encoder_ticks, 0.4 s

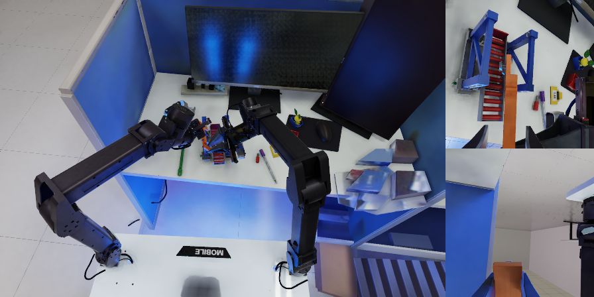R joints 23 109 93 -53 -57 108, 327 -2 204, -16 83 -53, -97 -23 -6, 17. L joints -41 87 81 -36 -9 -58, 353 42 249, 64 -33 -70, 17 -82 55, 26. Camera -171 -44 946, 56 0 -83, 4 -100 3
2308,3287,3108,1440,1395,3273,17,1577,3040,2968,1637,1943,1390,26

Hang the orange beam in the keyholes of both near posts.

2308,3288,3108,1440,1395,3273,2,1580,3088,2989,1651,1937,1409,26
